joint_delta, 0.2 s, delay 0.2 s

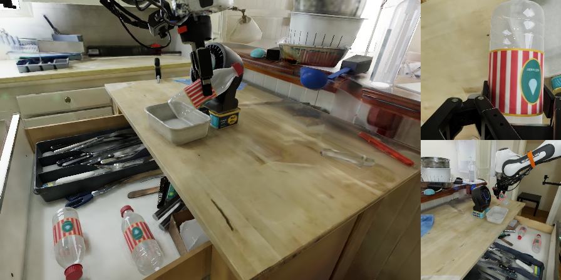R joints -11 14 -6 -103 -15 121 26, 600 -234 142, 1 -26 -97, 57 79 -21, 58. Camera 192 -631 312, 65 59 -47, 69 -72 4

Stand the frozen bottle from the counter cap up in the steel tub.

R571393497334248613841461
